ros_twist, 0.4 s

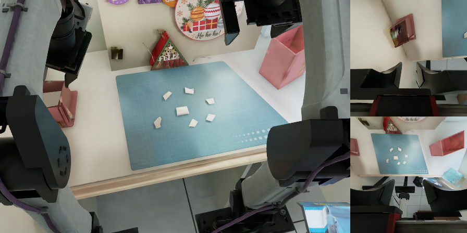R 270 -209 313, 48 1 -88, 1 -100 -1, 87. L 325 174 214, 28 21 -94, -34 -89 -30, 44. Camera -120 28 706, 52 -13 -85, -21 -98 2

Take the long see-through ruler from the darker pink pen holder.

right_twist: {linear: {x: 0.000, y: 0.000, z: 0.000}, angular: {x: 0.00, y: 0.00, z: 0.00}}
right_gripper: {position: 0.087}
left_twist: {linear: {x: 0.000, y: 0.001, z: -0.001}, angular: {x: 0.00, y: 0.00, z: 0.00}}
left_gripper: {position: 0.043}
